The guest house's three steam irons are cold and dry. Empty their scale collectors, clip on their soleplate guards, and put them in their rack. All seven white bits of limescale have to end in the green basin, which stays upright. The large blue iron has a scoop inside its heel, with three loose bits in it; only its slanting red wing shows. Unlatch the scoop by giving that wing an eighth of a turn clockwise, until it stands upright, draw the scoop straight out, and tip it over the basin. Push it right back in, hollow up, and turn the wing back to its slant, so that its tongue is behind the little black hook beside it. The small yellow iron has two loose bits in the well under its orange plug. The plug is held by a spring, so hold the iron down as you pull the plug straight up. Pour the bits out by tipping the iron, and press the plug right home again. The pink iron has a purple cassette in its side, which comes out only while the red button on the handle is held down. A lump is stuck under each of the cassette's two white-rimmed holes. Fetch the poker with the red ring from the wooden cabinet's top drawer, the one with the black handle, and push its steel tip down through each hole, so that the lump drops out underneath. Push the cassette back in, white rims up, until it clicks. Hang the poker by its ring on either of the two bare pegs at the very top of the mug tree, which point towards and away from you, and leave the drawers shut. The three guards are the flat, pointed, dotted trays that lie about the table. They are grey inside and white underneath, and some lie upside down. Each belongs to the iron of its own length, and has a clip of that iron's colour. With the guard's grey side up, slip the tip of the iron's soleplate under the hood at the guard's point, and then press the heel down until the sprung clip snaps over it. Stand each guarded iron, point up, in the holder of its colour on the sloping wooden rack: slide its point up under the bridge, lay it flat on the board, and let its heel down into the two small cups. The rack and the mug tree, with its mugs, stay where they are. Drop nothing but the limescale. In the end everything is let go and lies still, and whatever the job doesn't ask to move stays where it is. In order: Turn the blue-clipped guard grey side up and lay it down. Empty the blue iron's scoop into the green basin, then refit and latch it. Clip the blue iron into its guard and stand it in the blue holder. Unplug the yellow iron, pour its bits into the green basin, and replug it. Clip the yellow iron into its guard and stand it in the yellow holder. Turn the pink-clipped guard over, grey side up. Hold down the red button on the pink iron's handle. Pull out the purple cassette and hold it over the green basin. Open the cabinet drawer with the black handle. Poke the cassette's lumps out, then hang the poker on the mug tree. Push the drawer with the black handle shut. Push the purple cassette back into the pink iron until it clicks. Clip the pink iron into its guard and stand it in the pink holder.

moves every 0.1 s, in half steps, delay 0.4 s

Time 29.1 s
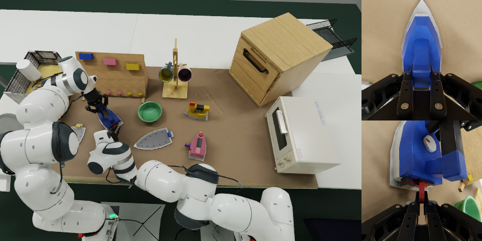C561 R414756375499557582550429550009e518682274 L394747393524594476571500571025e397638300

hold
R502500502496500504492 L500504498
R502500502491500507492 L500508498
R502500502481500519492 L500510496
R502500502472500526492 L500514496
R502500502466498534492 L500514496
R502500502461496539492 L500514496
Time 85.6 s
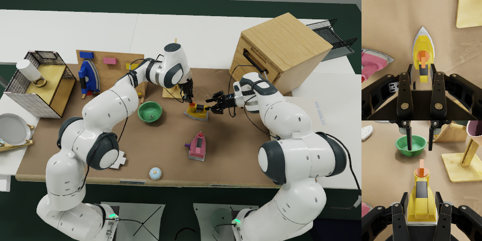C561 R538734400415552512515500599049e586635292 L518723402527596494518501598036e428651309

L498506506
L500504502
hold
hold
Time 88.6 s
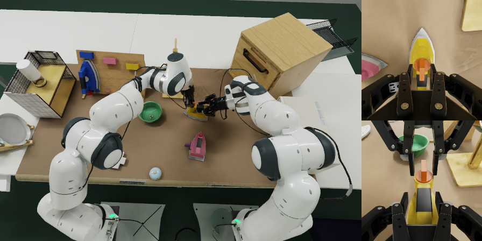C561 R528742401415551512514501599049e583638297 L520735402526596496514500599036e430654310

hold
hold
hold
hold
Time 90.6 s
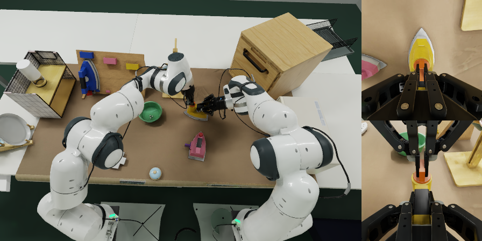C561 R527743402416552513515500599025e582638297 L521735403526596496514500599009e430654311

R503518492 L498454498
R503518492 L500444498
R503520492 L500430498
R505520492 L500420498
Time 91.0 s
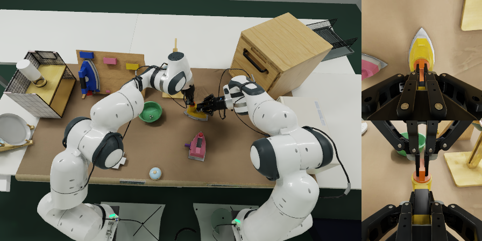C561 R527743402415552513515500599025e582638297 L520735403526597496514501599009e431654311

R505520492 L498420494
R505520492 L497426484
R505520492 L489436457499498492490
R505520492 L482444435497498486490
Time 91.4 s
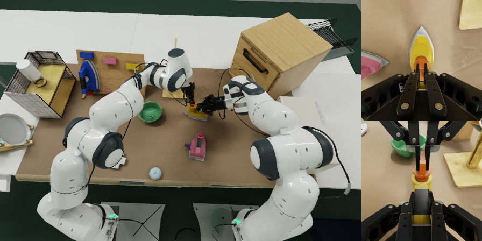C561 R527742402415551513515500599025e582638297 L520730403526597495515501599009e430654311

R505520492 L472456408495498480490
R505518492 L461468391496498476490
R505518492 L452478380496498474490
R505518492 L455488401499498482490
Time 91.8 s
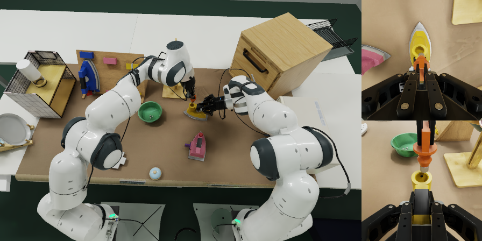C561 R527742402415551513515500599025e582638297 L521720403527596496515500599009e429652309

R505518492 L451494396499498482490
R505518492 L453494393499498480490
R505518492 L454492385500496476490
R505518492 L455496403501496482490
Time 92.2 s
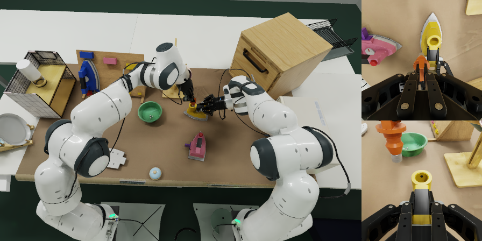C561 R527743402415551513515500599025e582638297 L519714393538592492516502599009e423643301

R505518492 L451494400501494482490
R505518492 L449494396501494480490
R505518492 L447494390502494476490
R505518492 L450498408503494482490
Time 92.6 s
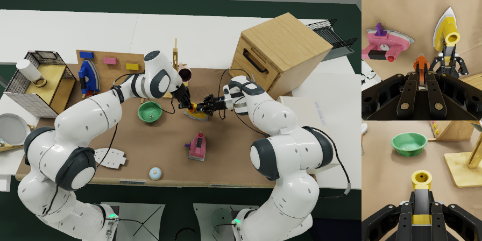C561 R527743402415551513515500599025e582638297 L516712381548587490517502599009e417636290

R505518492 L448498408503494482490
R505518492 L446498404503494480490
R505518492 L447498400502492478490
R505518492 L444500404501492480490
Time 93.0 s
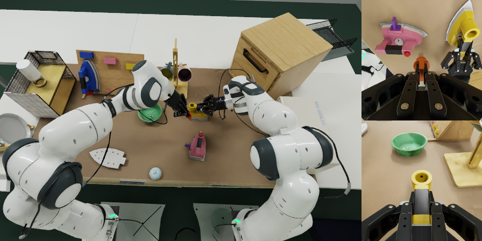C561 R527743402415551513515500599025e582638297 L513710369557581487518503598009e412630279

R505518492 L446500412501492482490
R505518492 L449500420503492484490
R505518492 L456502433503494488490
R505518492 L462504439501494490490
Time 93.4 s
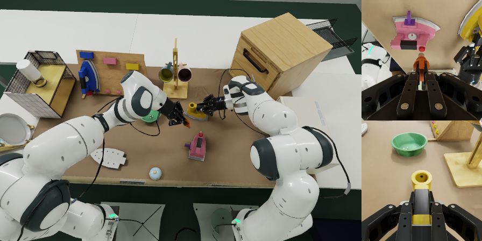C561 R527743402415551513515500599025e582638297 L509708358565574486518502598009e408628267

R505518492 L467504448501496492490
R505518492 L471504454499496492490
R505518492 L473506458499496492490
R505518492 L475506460499496492490
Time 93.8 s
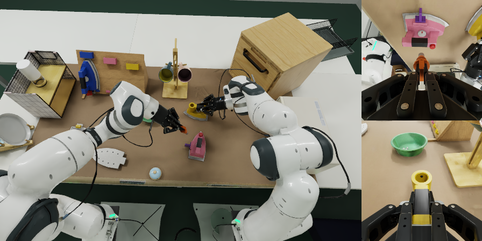C561 R527743402415551513515500599025e582638297 L505707349571569487517501599009e405627257

R505518492 L476508464500496494490
R505518492 L478506464500494494490
R505518492 L478506464500494494490
R505518492 L478506468500494494490
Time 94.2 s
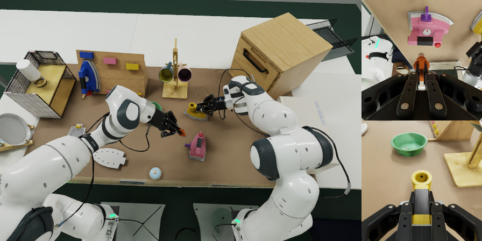C561 R527743402415551513515500599025e582638297 L503706345573567487517501599009e403627252

R505518492 L480508473500496496490
R505518492 L479508479
R505518492 L483508481
R505518492 L483510481
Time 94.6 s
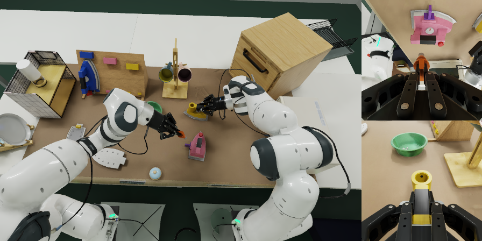C561 R527743402415551513515500599025e582638297 L503706343574565487517500599009e402627250

R505518492 L483510481
R505518492 L485510483
R505518492 L489506489
R505518492 L492502493
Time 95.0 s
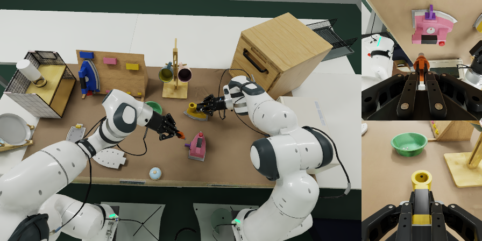C561 R527743402415551513515500599025e582638297 L502706342575565487517500599009e401627248

R505518492 L498502500
R505518492 L502502504
R505518492 L504502506
R505518492 L503502508
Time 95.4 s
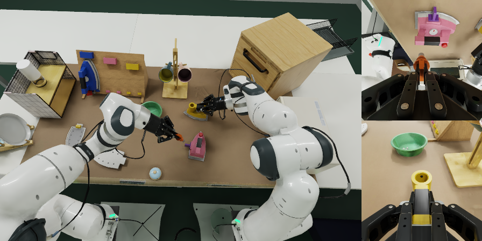C561 R527743402415551513515500599025e582638297 L500707339576564487516501599009e400628246

R505518492 L504502506
R505518492 L504502506
R505518492 L504502504
R505518492 L504502504
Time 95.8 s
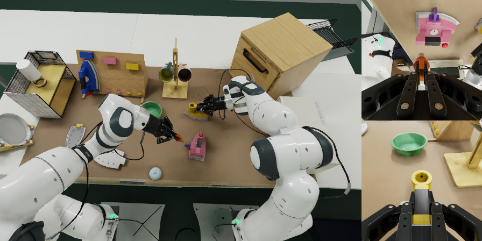C561 R527743402415551513515500599025e582638297 L500707339576564488515500599009e399628245

R505518492 L504502504
R505518492 L504502504
R505518492 L504500502
R505518492 L504498502
R505518492 L504496502
R505518492 L502496502
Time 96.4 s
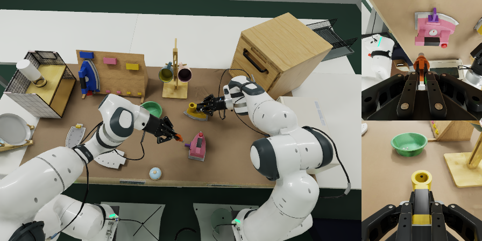C561 R527743402415551513515500599025e582638297 L500707339576564489515500599009e399628245

R505518492 L502498502
R505518492
R505518492
R505518492
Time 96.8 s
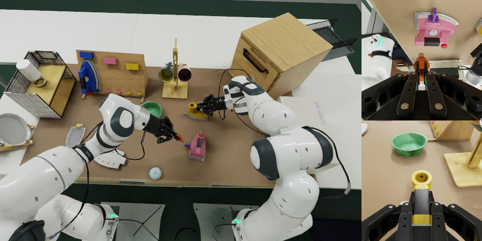C561 R527743402415551513515500599025e582638297 L500707339576564488515500599009e400628245

R505518492
R505518492
R504506494
R502492494
R502460496
R502428496
R478404495498502498490
R452386493494506498490
R401394483486512493490
R356412472479516487490
R326428464469518478490
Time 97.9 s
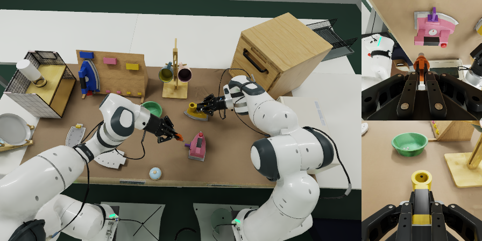C561 R527741402415552513515500599025e582637296 L500707340576564488515500599009e400628246

R314436461462518473490
R318436469456520469490
R323436480452522467490
R332440489448524462490
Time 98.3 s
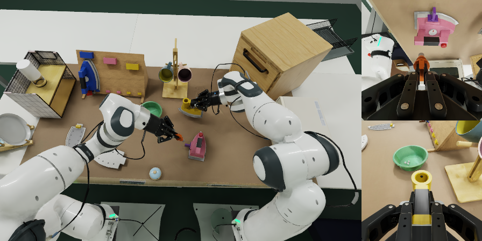C561 R514730400418555513520506598025e581634290 L500707340576564488515500599009e400628246

R336448499445526460490
R370466501442540468490
R403482505442556474490
R437494506443568480490
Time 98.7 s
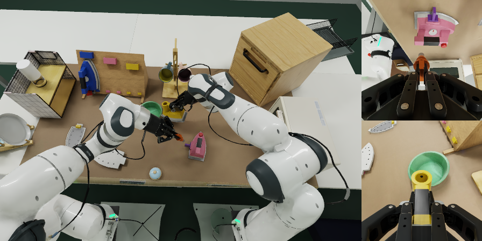C561 R487723391429571504529524592025e573634286 L500707340576564488515500599009e400628246

R456496501443576482490
R462494499443578486490
R462492495443578490490
R462496497442576498490
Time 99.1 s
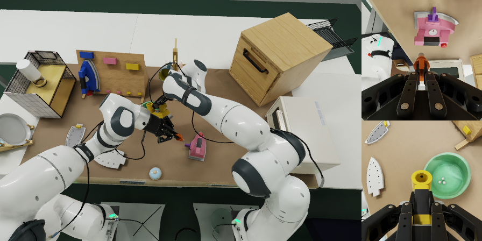C561 R468720388441580495552543574025e565639290 L500707340576564488515500599009e400628246

R460498501440576504490
R459502507439574512490
R459506511439572516490
R463512517438566522490
